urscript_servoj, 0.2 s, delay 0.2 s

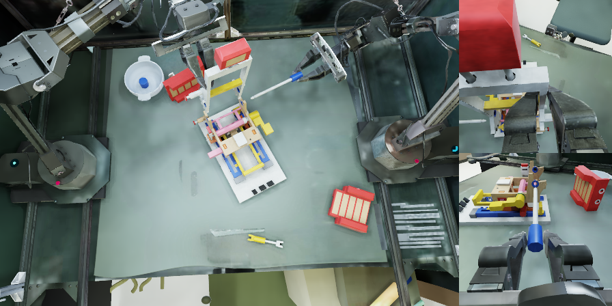R joints -75 14 40 72 77 37, 212 -195 110, -38 86 -35, 92 40 -1, 18. L joints 37 17 -22 -55 105 89, 97 54 309, -77 -29 -57, -40 91 9, 8. Camera -204 20 861, 26 -1 -97, -6 -100 -1
servoj([-1.3106, 0.2514, 0.6915, 1.2480, 1.3445, 0.6422]) # right
rq_move(182) # right
servoj([0.6412, 0.3027, -0.3780, -0.9649, 1.8308, 1.5480]) # left
rq_move(223) # left

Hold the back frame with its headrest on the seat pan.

rq_move(255) # right
servoj([0.6782, 0.3286, -0.3602, -0.9928, 1.8295, 1.5906]) # left
rq_move(255) # left
